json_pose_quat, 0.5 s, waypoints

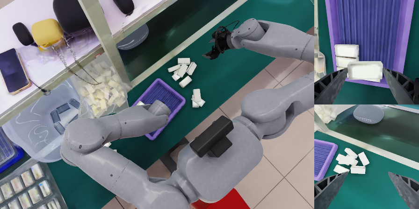R 347 -393 191, 49 22 -84, 39 -92 -1, 82. L 280 45 76, 21 4 -98, -96 -18 -21, 68. Camera 120 124 1089, 18 -15 -97, -64 -77 0
{"right": {"position": [0.347, -0.393, 0.191], "rotation": [0.062, -0.941, -0.190, -0.273], "gripper": 0.082}, "left": {"position": [0.280, 0.045, 0.076], "rotation": [0.082, -0.766, 0.634, -0.070], "gripper": 0.068}}

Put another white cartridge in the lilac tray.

{"left": {"position": [0.275, 0.043, 0.071], "rotation": [0.078, -0.762, 0.639, -0.073], "gripper": 0.058}}
